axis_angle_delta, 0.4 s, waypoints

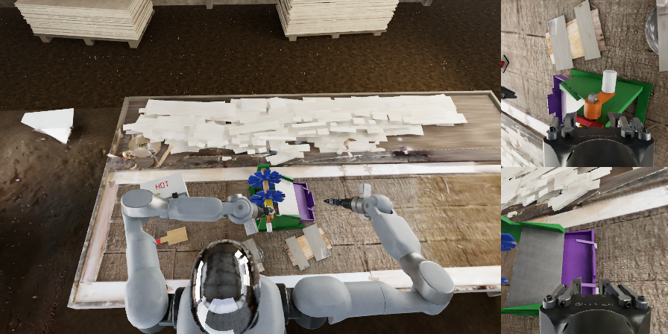R 487 -450 176, 48 39 -79, 5 -91 -42, 27. L 410 -158 216, 29 -47 -83, -8 86 -51, 52. Camera -109 -34 1412, 54 -3 -84, -4 -100 2

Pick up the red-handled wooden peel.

right position: 0.0 0.0 0.0; gripper: 2.8
left position: -1.6 3.0 4.0; rotation: -0.26 0.14 0.96 1.8; gripper: 5.2
